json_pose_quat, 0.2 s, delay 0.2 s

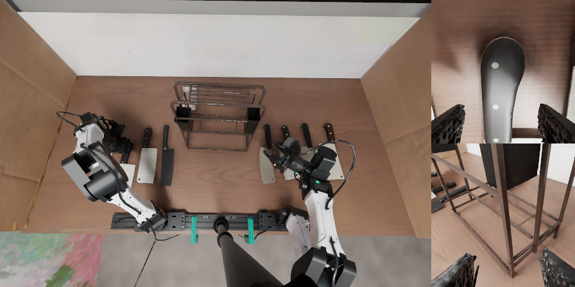R 261 -180 195, 63 73 -26, 75 -66 -2, 45. L 306 447 50, 11 -5 -99, -7 -100 4, 58. Camera -8 39 895, 38 -1 -93, 0 -100 1
{"right": {"position": [0.261, -0.180, 0.195], "rotation": [0.257, -0.727, -0.321, -0.550], "gripper": 0.045}, "left": {"position": [0.306, 0.447, 0.050], "rotation": [0.024, 0.998, -0.033, 0.057], "gripper": 0.058}}

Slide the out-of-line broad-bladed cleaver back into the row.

{"right": {"rotation": [0.258, -0.726, -0.322, -0.551], "gripper": 0.046}, "left": {"position": [0.306, 0.453, 0.070], "rotation": [0.010, 0.996, -0.019, 0.082]}}
